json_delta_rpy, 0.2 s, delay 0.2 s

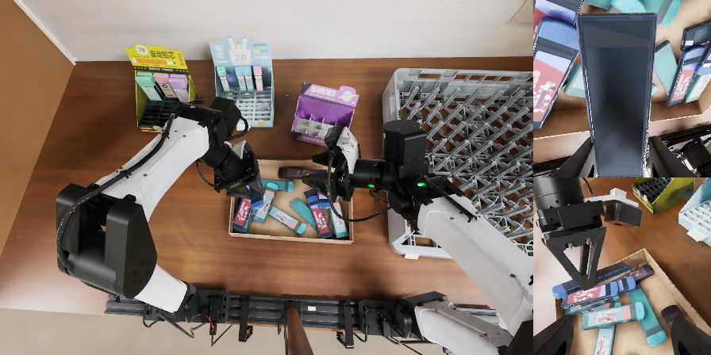R 286 -34 187, 24 89 -39, 89 -37 -27, 62. L 257 97 116, -22 -44 -87, 31 -88 36, 30. Camera 40 10 750, 37 9 -93, 5 -100 -7

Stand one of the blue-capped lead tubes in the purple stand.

{"right": {"position": {"x": 2.5, "y": 11.5, "z": 1.4}, "rotation": {"roll": 0.2, "pitch": 1.4, "yaw": 3.8}}, "left": {"position": {"x": 1.6, "y": 3.0, "z": 2.6}, "rotation": {"roll": -0.5, "pitch": 4.1, "yaw": 7.2}, "grip": 0.20}}
